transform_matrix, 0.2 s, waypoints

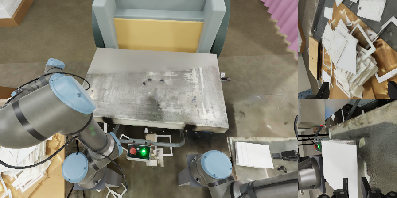R 52 -672 57, 12 81 -57, -8 -57 -82, 23. L 271 574 167, -59 49 -64, 49 -42 -76, 88. Camera -105 -29 972, 50 1 -87, -2 -100 -2
right matrix: 0.989 -0.081 0.120 0.052 -0.145 -0.568 0.810 -0.672 0.003 -0.819 -0.574 0.057; gripper: 0.023
left matrix: 0.642 0.493 -0.587 0.271 0.766 -0.415 0.490 0.574 -0.002 -0.765 -0.644 0.167; gripper: 0.088

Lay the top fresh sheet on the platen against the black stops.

right matrix: 0.990 -0.081 0.119 0.055 -0.144 -0.570 0.809 -0.659 0.003 -0.818 -0.575 0.048
left matrix: 0.642 0.493 -0.587 0.272 0.766 -0.414 0.491 0.574 0.000 -0.765 -0.644 0.167
